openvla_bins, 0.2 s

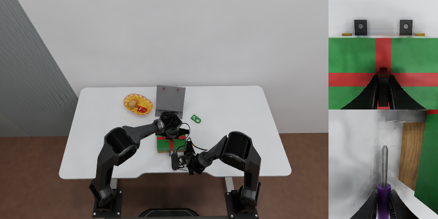R 123 240 1045, -2 8 100, -6 -100 8, 11. L 37 137 1023, -1 39 92, 100 -4 3, 10. Camera 1027, 0 -54 -84

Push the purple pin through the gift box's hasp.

129 128 129 128 128 128 0 128 128 128 128 128 128 0
